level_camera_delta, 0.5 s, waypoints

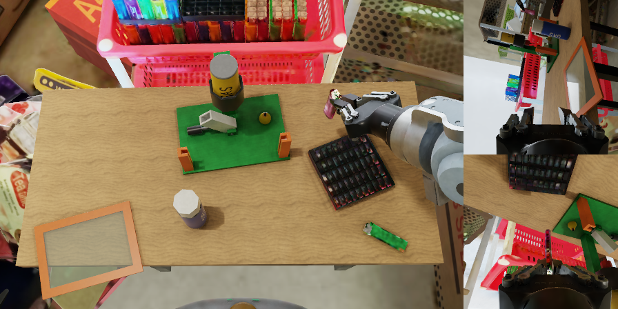R 145 669 334, -36 71 61, -87 -1 -50, 9. L -419 743 34, 51 17 85, 7 97 -24, 40. Camera 1364, -4 94 34, 100 4 0

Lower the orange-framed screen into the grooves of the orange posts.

R500500500500500500491 L500553479524499507499
